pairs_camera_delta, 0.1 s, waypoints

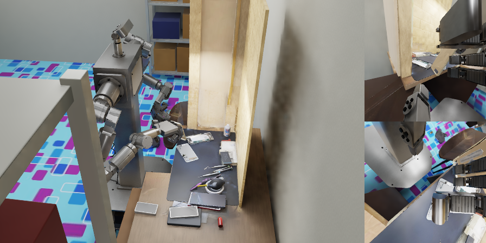R -92 100 1996, -15 70 70, -97 5 -25, 88, tips -60 -45 148, -86 -144 146, -63 -165 144, -6 -90 64. L -92 -23 2184, 75 66 8, -10 23 -97, 64, tips -59 76 134, -69 145 128, -48 174 130, -11 105 33. Camera 1291, 0 -83 -56

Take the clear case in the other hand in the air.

R: rotation rx=+0.0 ry=+0.0 rz=-0.1 grip=+2 thumb thumb_x=+0 thumb_y=-1 thumb_z=+0 index index_x=+0 index_y=+0 index_z=+0 middle middle_x=-1 middle_y=-2 middle_z=+0 | L: position x=+2 y=+5 z=-9 rotation rx=+0.0 ry=+5.6 rz=-2.1 grip=-3 index index_x=+1 index_y=-1 index_z=+0 middle middle_x=+1 middle_y=-1 middle_z=+0 ring ring_x=+0 ring_y=+0 ring_z=+0
